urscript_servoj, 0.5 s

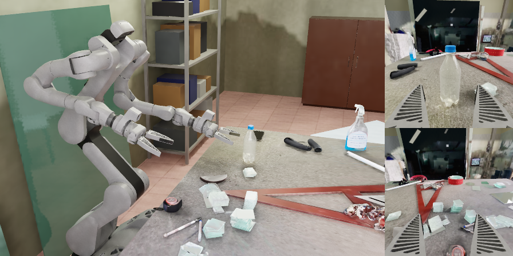R joints -128 4 7 -164 5 -17 6, 339 -254 266, 93 0 -36, 0 -100 -1, 119. L joints 86 3 -13 -116 -7 5 -13, 501 309 117, 97 -4 -26, -4 -100 0, 119. Camera 970 -1670 916, -32 88 -34, 94 34 0
servoj([-2.2363, 0.0629, 0.1243, -2.8601, 0.0843, -0.2896, 0.1000]) # right
rq_move(2) # right
servoj([1.5032, 0.0482, -0.2260, -2.0169, -0.1188, 0.0892, -0.2185]) # left
rq_move(3) # left

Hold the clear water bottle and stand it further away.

servoj([1.2860, 0.0702, -0.1847, -1.8225, -0.0884, 0.1113, -0.1991]) # left
